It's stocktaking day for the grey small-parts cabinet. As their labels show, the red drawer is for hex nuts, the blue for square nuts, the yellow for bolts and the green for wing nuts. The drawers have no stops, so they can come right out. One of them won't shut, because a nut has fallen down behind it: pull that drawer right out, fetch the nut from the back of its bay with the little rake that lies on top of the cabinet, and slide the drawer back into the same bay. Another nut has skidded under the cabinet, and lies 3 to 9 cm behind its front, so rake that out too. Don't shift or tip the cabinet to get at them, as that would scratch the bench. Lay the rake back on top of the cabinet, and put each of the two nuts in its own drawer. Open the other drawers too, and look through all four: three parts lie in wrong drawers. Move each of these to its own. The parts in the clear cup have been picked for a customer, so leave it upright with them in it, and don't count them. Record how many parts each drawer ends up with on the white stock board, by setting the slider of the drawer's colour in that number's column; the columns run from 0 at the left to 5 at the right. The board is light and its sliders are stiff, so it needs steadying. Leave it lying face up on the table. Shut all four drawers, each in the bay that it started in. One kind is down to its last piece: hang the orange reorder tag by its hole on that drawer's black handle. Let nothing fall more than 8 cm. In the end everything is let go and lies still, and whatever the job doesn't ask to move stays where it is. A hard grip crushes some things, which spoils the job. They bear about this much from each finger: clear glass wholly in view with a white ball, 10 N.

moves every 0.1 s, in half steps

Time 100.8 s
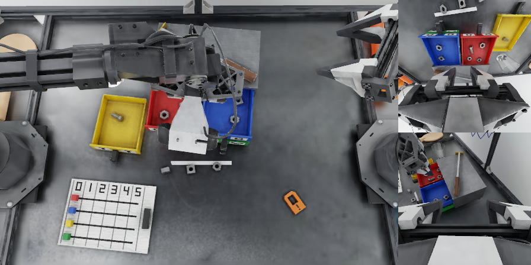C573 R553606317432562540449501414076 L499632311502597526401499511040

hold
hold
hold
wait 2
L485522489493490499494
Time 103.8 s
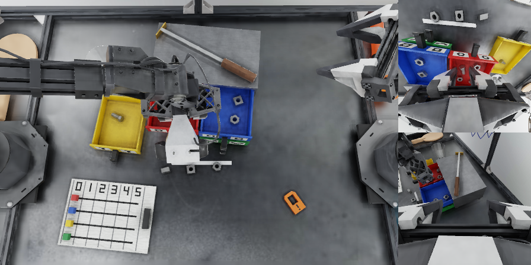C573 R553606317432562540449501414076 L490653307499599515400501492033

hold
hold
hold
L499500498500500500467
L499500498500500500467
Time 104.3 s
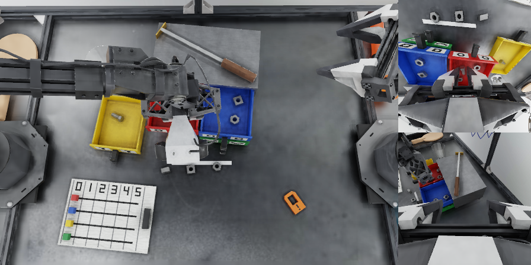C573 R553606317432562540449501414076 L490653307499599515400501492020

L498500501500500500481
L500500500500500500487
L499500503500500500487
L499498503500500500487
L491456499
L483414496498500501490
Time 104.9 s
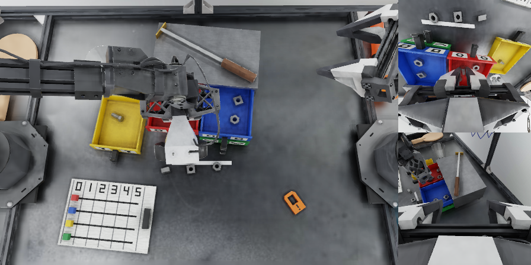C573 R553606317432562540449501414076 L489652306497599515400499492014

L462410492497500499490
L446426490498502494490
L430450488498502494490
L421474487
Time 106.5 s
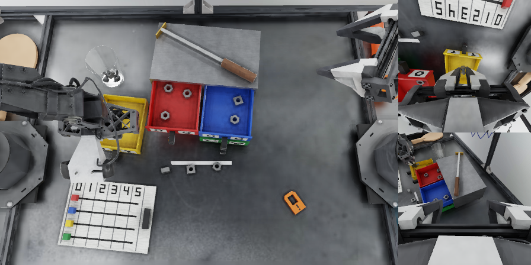C573 R553606317432562540449501414076 L450660297500600509400500495014

L482536503
L486534504
L493530505
L495526504
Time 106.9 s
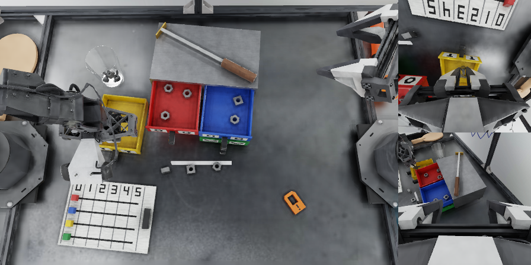C573 R553606317432562540449501414076 L448665297500600509400501495014

L496524506
L496522506
L496522506
L496522506
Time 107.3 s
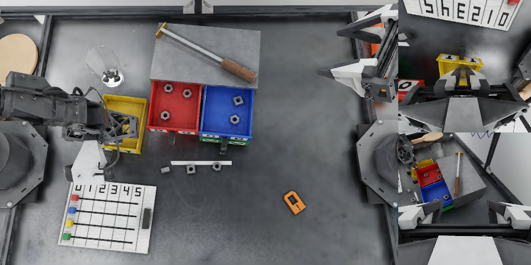C573 R553606317432562540449501414076 L448668297500600508400501495014

L494518507
L494510507
L493506505
L493506505
L496506506
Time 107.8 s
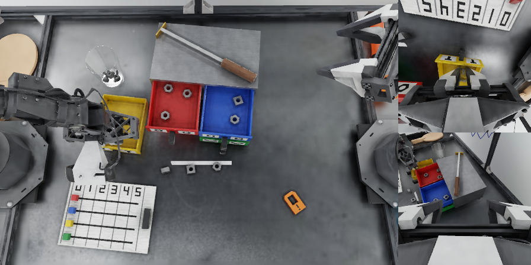C573 R553606317432562540449501414076 L448669297500600508400500495014

L496506506
L497504503
hold
hold
L498502501501500502515
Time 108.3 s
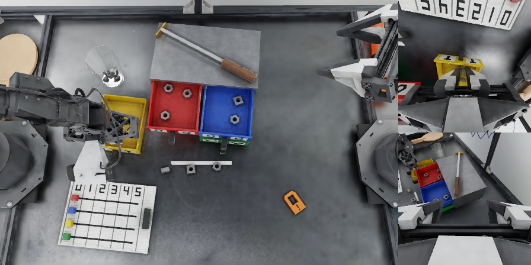C573 R553606317432562540449501414076 L448669297499600509400500494015

L498500501500500500515
L500500500500500500512
hold
hold
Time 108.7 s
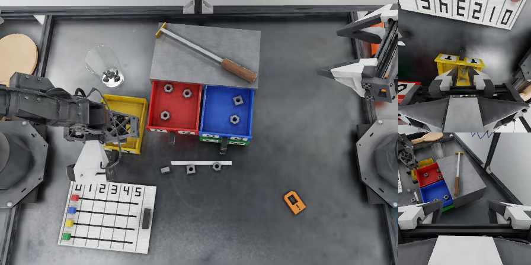C573 R553606317432562540449501414076 L448669297500600509400500494028

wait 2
L503460497505496502500
L510418494510490502500
L542420476510492498500
L570442460511494495500
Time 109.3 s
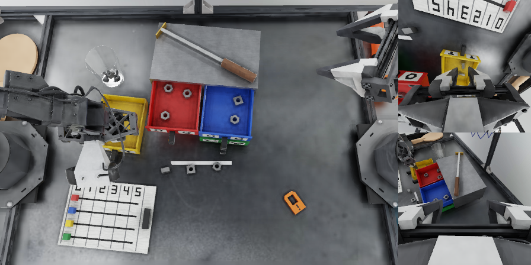C573 R553606317432562540449501414076 L449660296495599513401497487028

L578464454511498495500
L582474453509498496500
L582478453509496496500
L582480453509496496500
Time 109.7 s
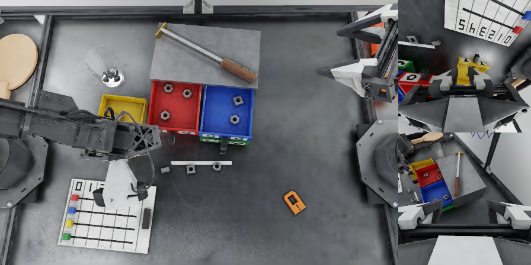C573 R553606317432562540449501414076 L461658288493598519402497482028

L582480448509496496505
L584480448508496494505
L582480448508496494500
L570500456507498495500
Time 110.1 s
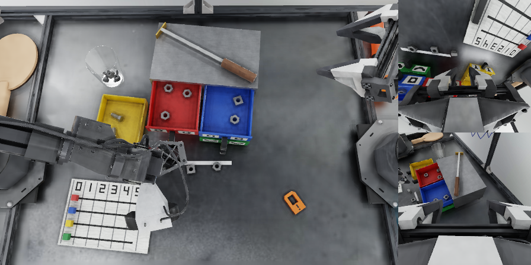C573 R553606317432562540449501414076 L472657282491597523403497478032

L559516465504498494500
L542512476502500495500
L530512483501502493500
L523516488501502491500
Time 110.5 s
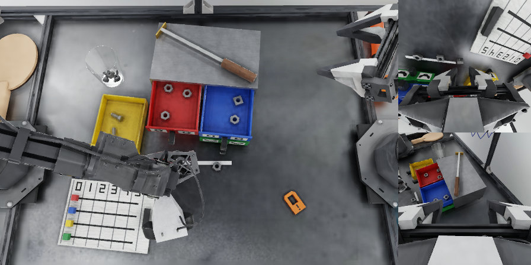C573 R553606317432562540449501414076 L477663278490596525403496476032

L518516490501502491500
L513506490500504494500
L510506492500504496500
L510506492500504496500
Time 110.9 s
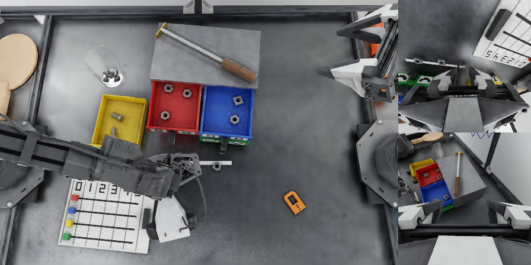C573 R553606317432562540449501414076 L478666278491596526403497476032

L510506492500504494500
L508506492500502494500
L508506492
L508506492
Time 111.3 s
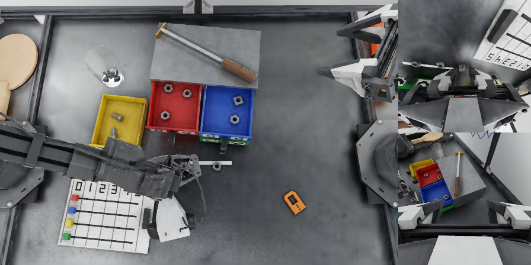C573 R553606317432562540449501414076 L478669278491596525403498476032

L508502492
L508496492
L508494492
L507496491
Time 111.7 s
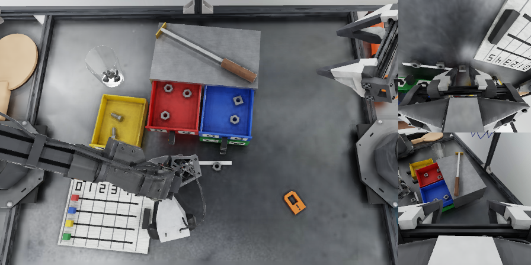C573 R553606317432562540449501414076 L479670278492596526403498476033

L506494493
L506496493
L506496493
L506496493
L506496493
L506496493
L506496493
L506496493
L506496493
L506496493
L507496495
L506496493
L504496494
L507496495
L506496493498502496467
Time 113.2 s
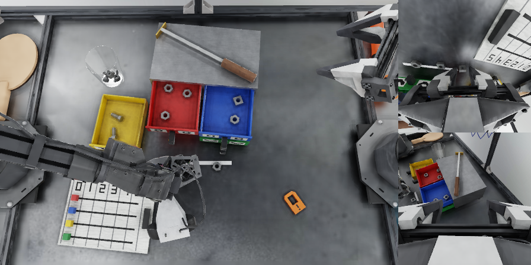C573 R553606317432562540449501414076 L479670278492596526403498477033

L507496495498502496467
L504496494499500498481
L504496494499500498483
L505496496499502498483
L505496496499500498483
L506452498
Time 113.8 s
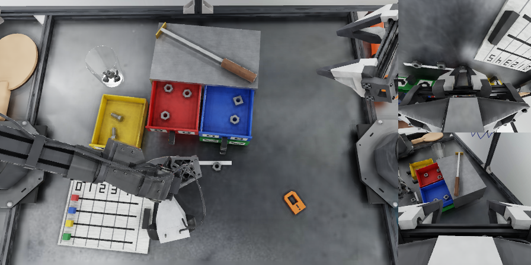C573 R553606317432562540449501414076 L479670277493596526403499477018

L506406498503496497490
L525378518505494496490
L548370536503494492490
L555398553502494495490
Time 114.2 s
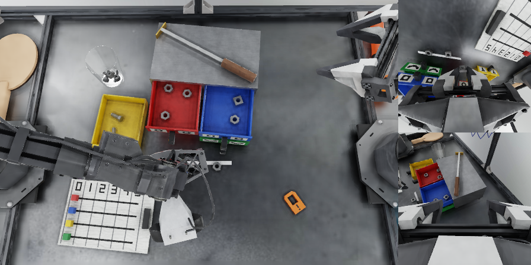C573 R553606317432562540449501414076 L483654279492596527403499475018

L557420565502494495490
L558438567502494495490
L539462547503496497490
L539468547503494497490
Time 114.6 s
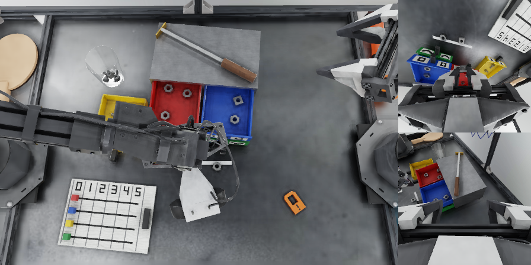C573 R553606317432562540449501414076 L491646288492596528404501472018

L548468554503496497490
L558466562503496497490
L539472551503494497490
L539478553504494498490
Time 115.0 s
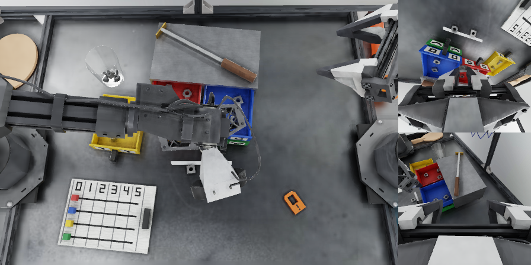C573 R553606317432562540449501414076 L498644295492595529405501470018

L550482557
L559482564503496497490
L540480555502494495490
L533490549502494495490
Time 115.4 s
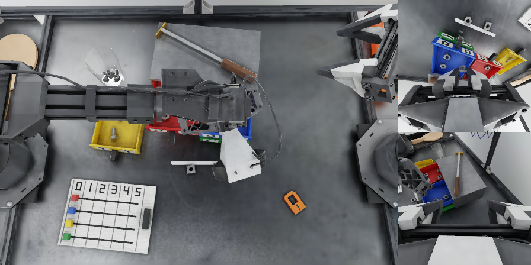C573 R553606317432562540449501414076 L507645304491595530405501468018

L532498541
L531502539503498497490
L526496537
L516498528
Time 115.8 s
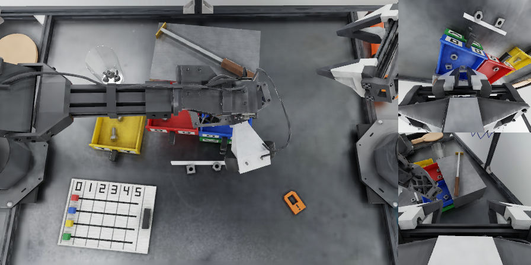C573 R553606317432562540449501414076 L511648308491595530405501468018

L508500518
L504498514
L501498513
L498502512
